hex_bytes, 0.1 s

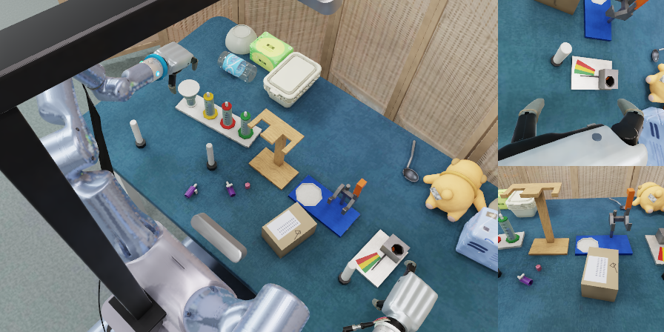R 322 1028 303, -3 87 50, 65 -36 67, 99, tips 5 44 132, 6 159 139, -7 87 84, -25 86 81, -44 91 80. L -192 1055 922, 8 100 4, 53 -8 84, 89, tips -1 42 137, -1 148 145, 11 83 87, 29 84 82, 48 90 80. Camera 1196, 0 86 51, 100 0 0

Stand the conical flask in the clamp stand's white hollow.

8008008008008008000008008008008008008008008008008008008008008008007F781780380F7FE80020E800800800800800800800800800800800800800800800
